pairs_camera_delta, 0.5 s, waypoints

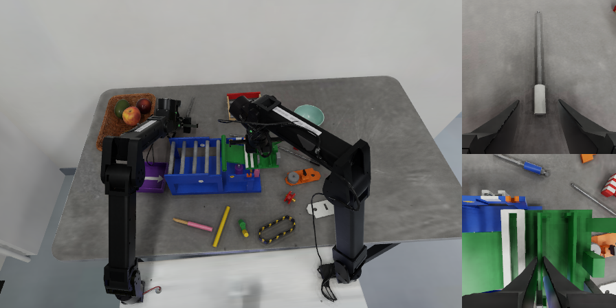R 87 -9 867, 7 36 93, 100 -7 -5, 5. L -203 -123 1097, 12 -14 98, 99 12 -10, 41. Camera 865, -1 -57 -82

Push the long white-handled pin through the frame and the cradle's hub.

R: position x=+0 y=+0 z=+0 grip=-5 | L: position x=+3 y=+0 z=+18 rotation rx=-0.3 ry=+0.0 rz=+0.0 grip=-1
